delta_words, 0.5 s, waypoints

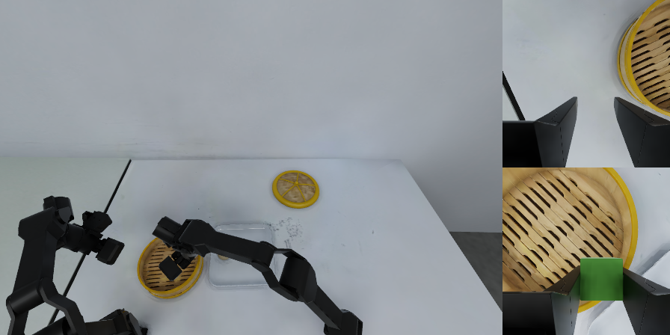R -217 744 306, -28 93 24, 65 0 76, 27. L -462 686 300, 8 97 22, 94 0 -35, 36. Camera 836, -1 73 68, 100 1 0

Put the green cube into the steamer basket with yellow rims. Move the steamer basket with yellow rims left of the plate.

R left 55 down 48 near 20 ccw 2 close 27 L left 54 up 24 near 5 tipnear 1 cw 3 close 1
